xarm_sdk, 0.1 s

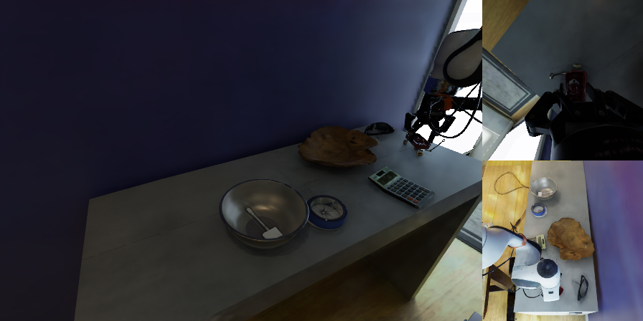R 460 -171 43, -2 -1 -100, 69 72 -2, 58. Camera 138 763 436, 74 -43 -53, -51 -86 -2
arm.set_servo_cartesian([460.3, -171.5, 43.4, -178.7, -0.7, 136.5])
arm.set_gripper_position(560)

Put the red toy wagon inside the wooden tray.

arm.set_servo_cartesian([470.9, -173.2, 34.6, -179.5, 0.0, 136.5])
arm.set_gripper_position(568)
